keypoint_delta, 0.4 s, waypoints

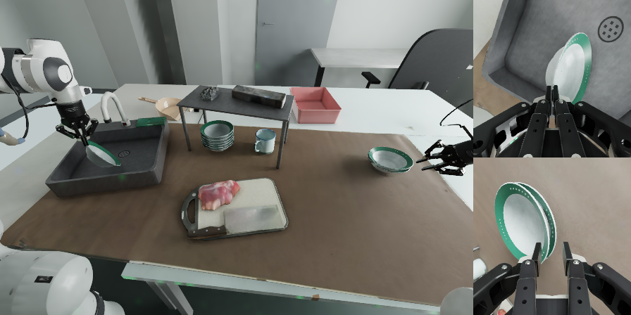R 691 531 563, -34 82 46, 48 57 -66, 30. L -594 450 631, -9 99 -11, 76 14 63, 5. Camera 623, -1 65 76, 100 2 0

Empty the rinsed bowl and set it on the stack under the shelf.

R500500500498497503502502497 L495493504496499503504501509
